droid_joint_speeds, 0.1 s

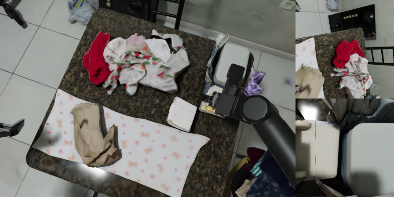R joints -73 -32 88 -71 -131 39 -55, 544 -162 62, 26 -1 -97, -3 -100 0, 82. L joints 51 25 66 -138 37 48 -45, 260 475 223, 77 -23 -60, -27 -96 2, 107. Camera 219 14 959, 27 9 -96, 32 -95 0

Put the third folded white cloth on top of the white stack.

[-0.04, -0.10, -0.07, -0.25, -0.15, -0.04, -0.23, 0.33, 0.00, 0.00, 0.00, 0.00, 0.00, 0.00, 0.00, 0.00]
